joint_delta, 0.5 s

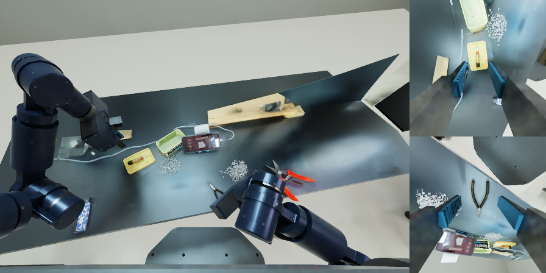R joints 109 -109 28 96 3 -108 25, 341 -72 59, 19 16 -97, -65 76 0, 57. L joints -119 -97 118 -110 -20 129 25, 493 279 170, 7 -18 -98, -92 -40 1, 31. Torso joints 555. Base. Head 0 57. Camera 157 -1 720, 54 0 -84, 0 -100 0

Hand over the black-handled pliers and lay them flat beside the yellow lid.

R494500498488494517504499 L500500500500500500500499 B500500500 E500500
